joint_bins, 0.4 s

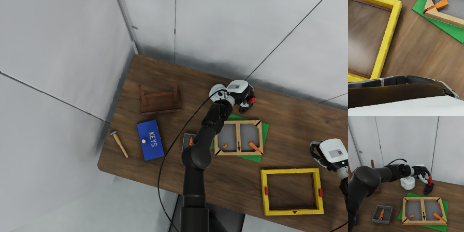R joints -35 -45 23 -12 -40 4 52, 469 -212 111, -19 28 -94, 83 56 0, 0, tips -51 144 165, -48 160 162, -38 120 98, -57 127 97, -78 130 93. L joints -73 23 -106 59 -63 -6 -7, 630 81 72, -22 -81 -54, 97 -26 -1, 17, tips 60 133 170, 56 171 163, 42 123 105, 60 125 99, 80 126 100. Camera 303 350 1218, 14 4 -99, 27 -96 0

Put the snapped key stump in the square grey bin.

128 128 128 128 128 128 128 0 128 128 128 128 128 128 128 128 128 128 128 128 128 128 128 127 130 128 127 129 128 126 91 129 124 129 129 132 129 128 128 128 128 128 128 128 128 128
